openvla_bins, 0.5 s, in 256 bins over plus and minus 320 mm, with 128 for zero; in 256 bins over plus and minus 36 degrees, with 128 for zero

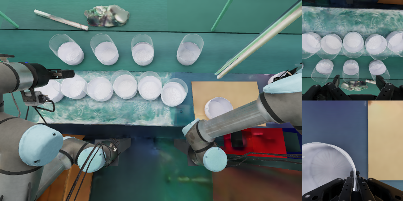R 835 -114 880, 1 23 97, -100 1 0, 7. L -358 -112 521, 0 -26 96, -100 1 0, 88. Camera 910, 0 -23 -97

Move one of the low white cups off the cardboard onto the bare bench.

128 129 131 128 128 128 0 128 128 128 128 128 128 255
